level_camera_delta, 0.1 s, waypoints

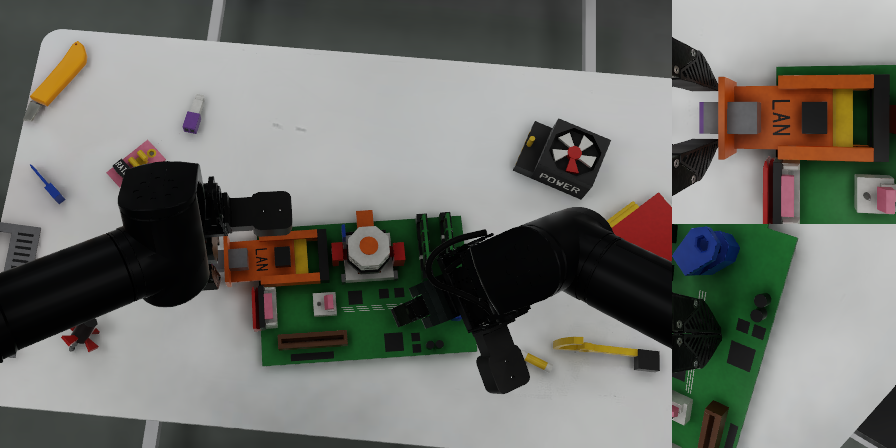R 95 1130 232, -34 94 3, -86 -30 -41, 0. L -178 1122 309, 0 100 1, 7 1 -100, 45. Camera 1158, 0 95 31, 100 0 0

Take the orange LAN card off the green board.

R507512489499499498500 L500503498500501500499
